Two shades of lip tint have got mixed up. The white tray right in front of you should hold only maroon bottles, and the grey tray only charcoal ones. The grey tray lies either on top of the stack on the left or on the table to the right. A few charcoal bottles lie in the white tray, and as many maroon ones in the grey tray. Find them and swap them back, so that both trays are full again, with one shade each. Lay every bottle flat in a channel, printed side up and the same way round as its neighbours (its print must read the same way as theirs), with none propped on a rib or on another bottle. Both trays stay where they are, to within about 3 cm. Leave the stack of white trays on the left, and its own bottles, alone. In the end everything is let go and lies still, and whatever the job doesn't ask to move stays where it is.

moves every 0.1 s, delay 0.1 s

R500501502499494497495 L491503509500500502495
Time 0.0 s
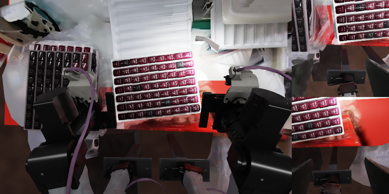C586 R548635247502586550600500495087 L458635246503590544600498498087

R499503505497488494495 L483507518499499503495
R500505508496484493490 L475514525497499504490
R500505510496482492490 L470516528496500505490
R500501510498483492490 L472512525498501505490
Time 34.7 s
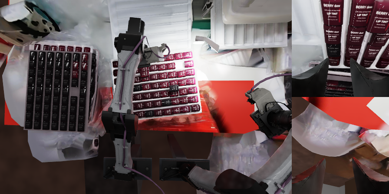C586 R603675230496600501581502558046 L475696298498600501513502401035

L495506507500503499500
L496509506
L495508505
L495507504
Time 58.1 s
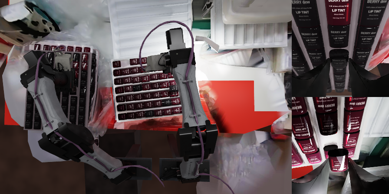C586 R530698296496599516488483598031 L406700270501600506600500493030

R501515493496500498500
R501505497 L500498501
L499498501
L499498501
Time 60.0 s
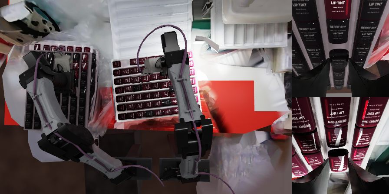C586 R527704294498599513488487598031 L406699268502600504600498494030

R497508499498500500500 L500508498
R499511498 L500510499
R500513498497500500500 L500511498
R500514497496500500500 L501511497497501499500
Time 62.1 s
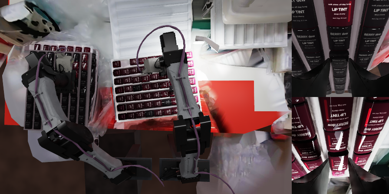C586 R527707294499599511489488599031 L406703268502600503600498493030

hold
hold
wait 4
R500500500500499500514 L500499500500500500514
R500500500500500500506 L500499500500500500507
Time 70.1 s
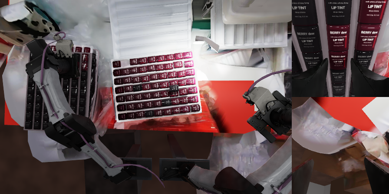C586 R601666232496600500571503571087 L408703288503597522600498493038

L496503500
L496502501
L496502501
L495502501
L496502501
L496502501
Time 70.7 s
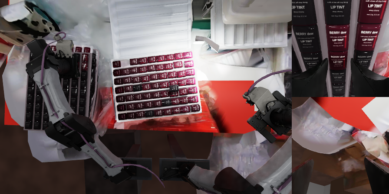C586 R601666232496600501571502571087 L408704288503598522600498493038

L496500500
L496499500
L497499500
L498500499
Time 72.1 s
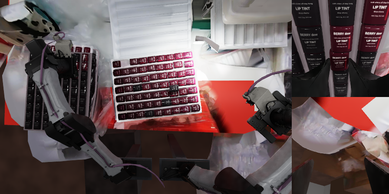C586 R601666232496600501571502571087 L406704288503597522600499493030

L501501499499500500495
L501501499500500500505
hold
L501501499
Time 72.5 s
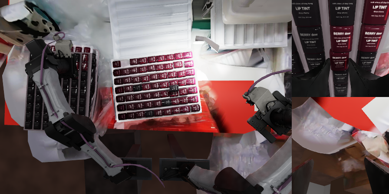C586 R601666232496600501571502571087 L406704288503597523600499493030

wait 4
L500490501501500501500
L499479502504500502500
L500476501504500502500
L501473499503500502500
L501468500504500502500
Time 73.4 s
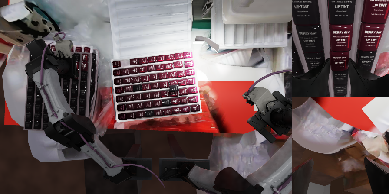C586 R601666232496600501571502571087 L407704288503598522600499493030

L500462502506500503500
L499455504508500504500
L499449503509500505500
L498444505510500505500
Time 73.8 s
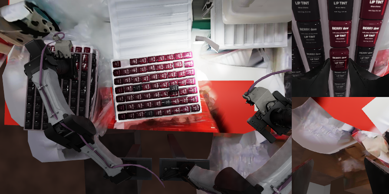C586 R601666232496600501571502571087 L407701287502597523600499493030

L497443508511500506500
L506453513509506506500
L514459518507512507500
L523466520505518508500
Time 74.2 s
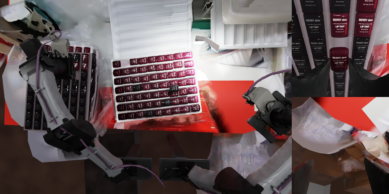C586 R601666232496600501571502571087 L408695286501597523600501492030

L530472525504523508500
L534475524503526507500
L531475523504526506500
L529480520503526506500
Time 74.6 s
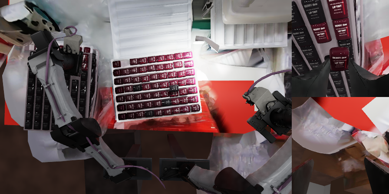C586 R601666232496600501571502571087 L417691290502598521595504471030

L529484518502526506500
L531487517501526505500
L533488518501526505500
L533491517501526505500
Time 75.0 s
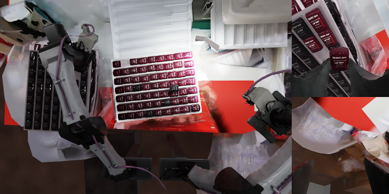C586 R601666232496600501571502571087 L427688294504598518585507448030

L533493516500526504500
L534493514500526504500
L533494515501526504500
L535494513500527504500
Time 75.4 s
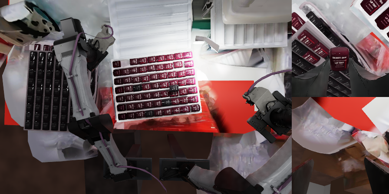C586 R601666232496600501571502571087 L438688296505599513569506428030

L535494512500527503500
L536496512500527503500
L536497511500526503500
L536497510500526502500
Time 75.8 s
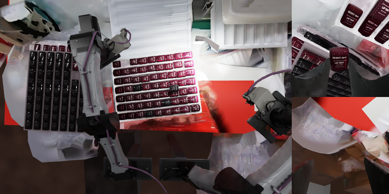C586 R601666232496600501571502571087 L449689298505600508548504412030

L537498510500526502500
L538503509499526502500
L537506508499524501500
L528504507499519501500
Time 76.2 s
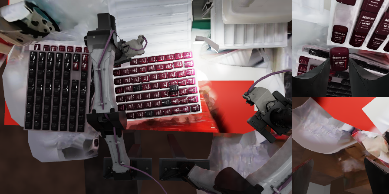C586 R601666232496600501571502571087 L460691299504600502525501403030

L520507507500512500500
L514509509501507500500
L512510508501504500500
L513512506500504500500
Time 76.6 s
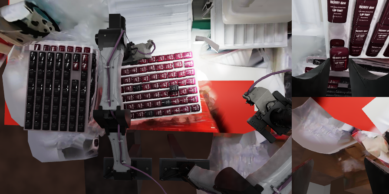C586 R601666232496600501571502571087 L465695299504600498514497401030

L513511506500503499500
L512507504
L511507504
L511506504
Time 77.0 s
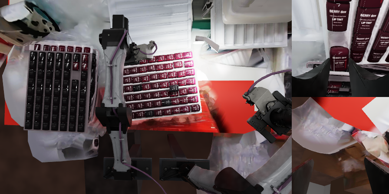C586 R601666232496600501571502571087 L466698300503600496513496401030

L512508503500502499500
L513506501
L512503502
L510503502
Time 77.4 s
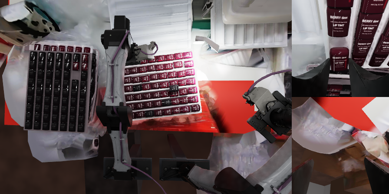C586 R601666232496600501571502571087 L467701300503600496512496401030

L509500502
L508498503
L508498503
L509498503
L508498503
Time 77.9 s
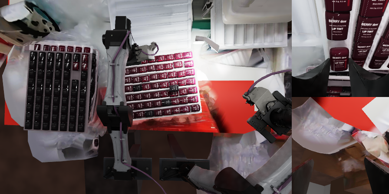C586 R601666232496600501571502571087 L468701300503600495512495401030

L506498503
L503498503
L501498503
L501499503
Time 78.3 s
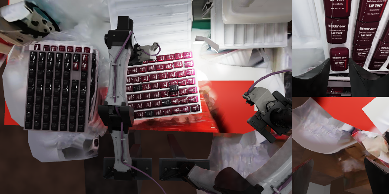C586 R601666232496600501571502571087 L469701300503600496510495401030

hold
hold
hold
hold
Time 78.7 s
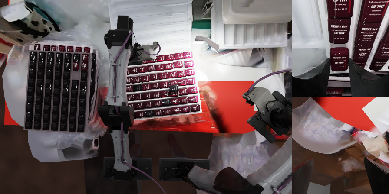C586 R601666232496600501571502571087 L470701301504600497510496401030

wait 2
L502501499
L505502499499500500500
L508502499
L510503500
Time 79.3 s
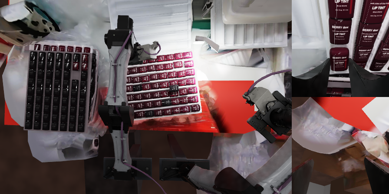C586 R601666232496600501571502571087 L470701301504600497511497401030

L508509498497501500500
L505515497496500501500
L500517496496500501500
L498516495496500501500
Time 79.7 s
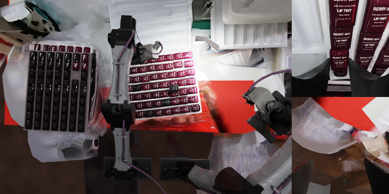C586 R601666232496600501571502571087 L472704301504600495511495401030

L498504496498500500500
L498497498500500500500
L498497498500500500514
L498498498500500500507
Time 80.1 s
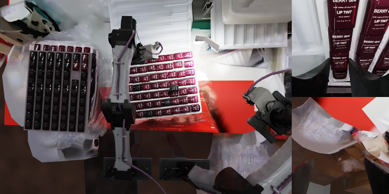C586 R601666232496600501571502571087 L472705301504600495511494401032

L498498498
L498498497
L498498496
L498498496
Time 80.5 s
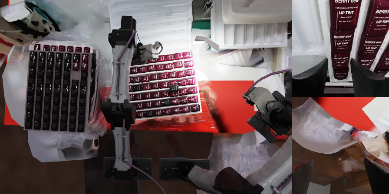C586 R601666232496600501571502571087 L472705302504600495511495401037

L498495496
L499483499502501500500
L500471501505501500500
L500467500505501500500
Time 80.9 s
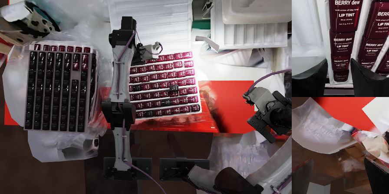C586 R601666232496600501571502571087 L472706302504600495511495401037

L500464498505500500500
L499463499506500500500
L499466502507500500500
L499466504508500500500
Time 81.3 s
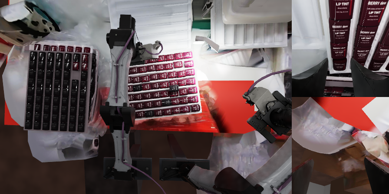C586 R601666232496600501571502571087 L472699301504600498511498401037

L500465506509500500500
L505469499507500500509
L511472491506500501509
L515481477504500502505
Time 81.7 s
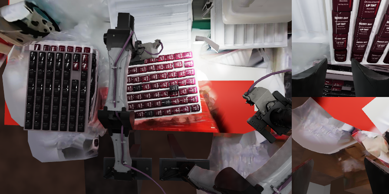C586 R601666232496600501571502571087 L472692300505600502511502401042

L519489469502501503500
L515493470500500503500
L510497469501500504495
L506500468502499504495
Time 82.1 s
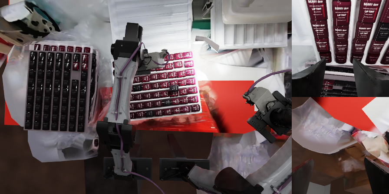C586 R601666232496600501571502571087 L478691290504600502509501400044

L505499466501499504491
L506499468502499504494
L505502471502499504500
L503504473502499504500
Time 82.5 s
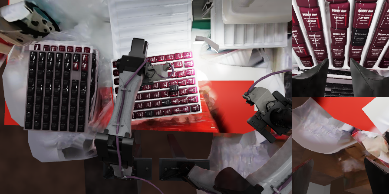C586 R601666232496600501571502571087 L481694278503600500510500400036

L501502483502499503500
L502503492502499503500
L503505498503500503500
L504507499502500503500
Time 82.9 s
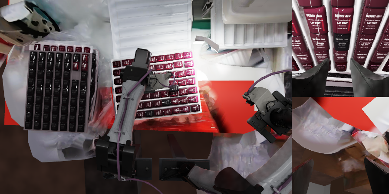C586 R601666232496600501571502571087 L482698271501600499510499401036

L503506499502500503500
L502504501502500502500
L501502501
L502502502
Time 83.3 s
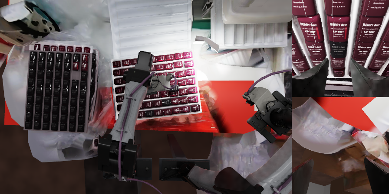C586 R601666232496600501571502571087 L483701270501600498510498401036

L503504503
L503506502
L503507501
L502505501
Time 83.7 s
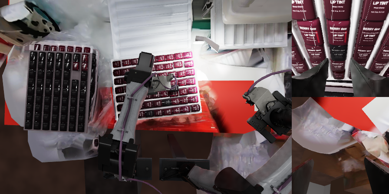C586 R601666232496600501571502571087 L484702270501600499510499401036

L501503501
L500502502
L500501502
L500501503
L500501503
L500501503
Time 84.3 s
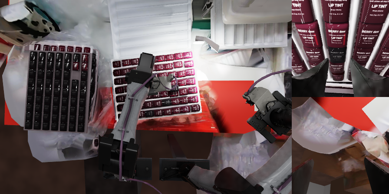C586 R601666232496600501571502571087 L484703270501600500510499401036

L500501502
L499501501
L499501501
hold
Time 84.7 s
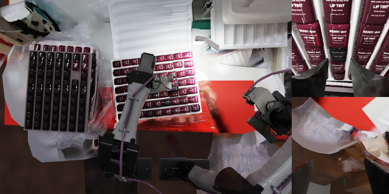C586 R601666232496600501571502571087 L484703270499600500510500400036

hold
hold
L501507502499500501500
L502511503
L502511502
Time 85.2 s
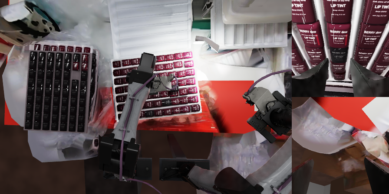C586 R601666232496600501571502571087 L484704270499600500510500400036

L501509501498500500500
L501507499497500500500
L500508498497500500500
L500510498496500501500
L500511497496500501500
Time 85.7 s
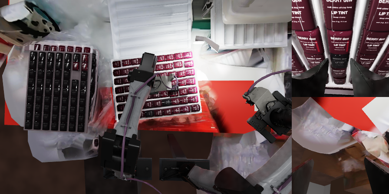C586 R601666232496600501571502571087 L484705271498600499510500400036

L500508498497500500500
L500506499
L500506499
L501506499
L501506499
L501506499
L501506499
L501506499
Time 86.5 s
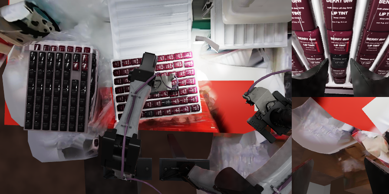C586 R601666232496600501571502571087 L484706271497600499510499400035

L501506499
L500506499
L500506499
L501506499
L501506499
L500506499
L500506499
L501506499499500499495
L501506499499500499495
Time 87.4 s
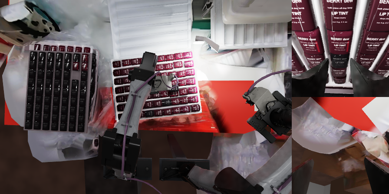C586 R601666232496600501571502571087 L484706271497600498510499401034

L500506498499500499494
L501506497498500499494
L501506497498500499495
L501506497498500499495
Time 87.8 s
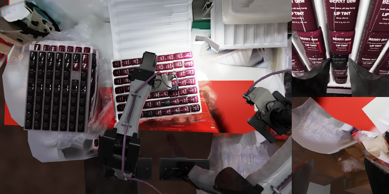C586 R601666232496600501571502571087 L484706271497600499510499401030

L501506497498500499507
L501506497
L501506497
L501506497
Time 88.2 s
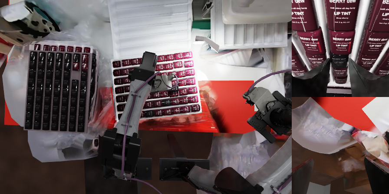C586 R601666232496600501571502571087 L484706271497600499510499401030

L501505497
L501506497
L501505497
L501506497
L501506497
L501506497
L501506497
L501506497
L501505497
L501497499501500498500
L502489501503500497500
L502485500504500497500
L502481499504500497500
L502474499506500497500
L502467500508500496500
L503458505511500496500
L503451510513500496500
L495454515512495495500
L487456521511489495500
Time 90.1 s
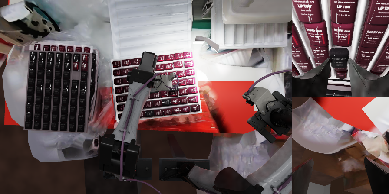C586 R601666232496600501571502571087 L485700272499600503510503401030

L478460528510483495500
L470466531508478495500
L467474530507476495500
L467482526505476495500
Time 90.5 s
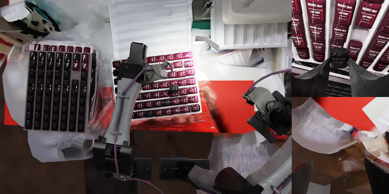C586 R601666232496600501571502571087 L478692280502600509526509404030

L466482522504476495500
L465479522506476495500
L463479522506475496500
L461480519506475496500
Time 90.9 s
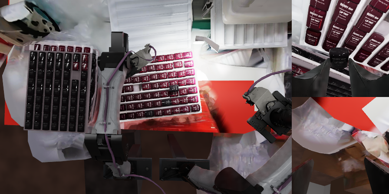C586 R601666232496600501571502571087 L465691286503599511549508413030

L460483517506475496500
L459484515505475496500
L458484513505475496500
L458484512506475496500
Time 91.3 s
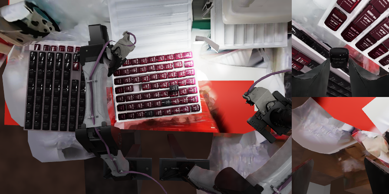C586 R601666232496600501571502571087 L452689291503599513570508429030

L457485509506475496500
L456485508506475496500
L455486505506475496500
L455487503506475496500
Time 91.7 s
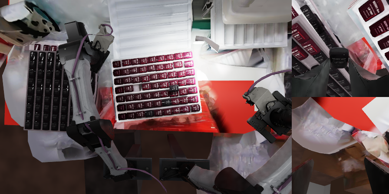C586 R601666232496600501571502571087 L437689294502599516586507449030

L469487502505483497500
L470487501505483498500
L467488500505482497500
L474488501505485498500
